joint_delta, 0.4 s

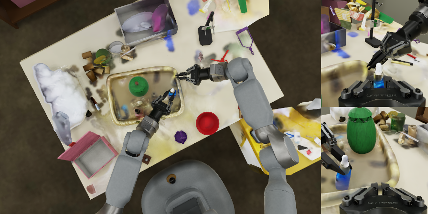R joints -30 57 5 42 6 3 -67, 622 -274 48, 40 70 -59, 87 -49 1, 7. L joints 32 -79 29 -64 -35 15 15, 571 -222 74, 43 -80 -42, -86 -51 10, 20. Camera 469 -108 1263, 5 -3 -100, -47 -88 0

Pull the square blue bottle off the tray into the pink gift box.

R499499497488494502502501 L481515509460469514483480
